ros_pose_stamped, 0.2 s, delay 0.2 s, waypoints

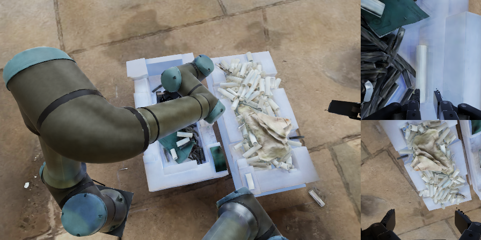R 374 -339 594, 48 1 -88, 1 100 2, 88. L 471 180 182, -23 52 -82, -32 76 57, 23. Camera 107 15 1056, 33 7 -94, 20 -98 0
right_pose: {position: {x: 0.3742, y: -0.3386, z: 0.5940}, orientation: {x: 0.005, y: 0.968, z: 0.007, w: 0.249}}
right_gripper: {position: 0.0875}
left_pose: {position: {x: 0.4710, y: 0.1796, z: 0.1824}, orientation: {x: 0.191, y: -0.935, z: -0.292, w: 0.064}}
left_gripper: {position: 0.0227}

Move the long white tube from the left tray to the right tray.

right_gripper: {position: 0.0876}
left_pose: {position: {x: 0.4687, y: 0.1842, z: 0.1531}, orientation: {x: 0.189, y: -0.930, z: -0.309, w: 0.068}}
left_gripper: {position: 0.0224}
